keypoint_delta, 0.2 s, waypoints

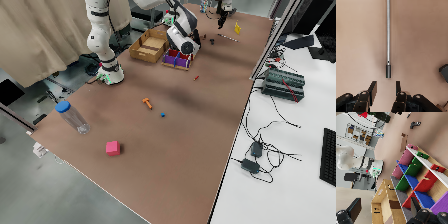R 108 603 1077, 4 40 92, 33 86 -39, 84. L 531 776 1634, 0 100 0, -64 0 -77, 36. Camera 858, -2 81 59, 100 2 0

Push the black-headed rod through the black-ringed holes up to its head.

R499501500503502498500495502 L499553501504500503498500496
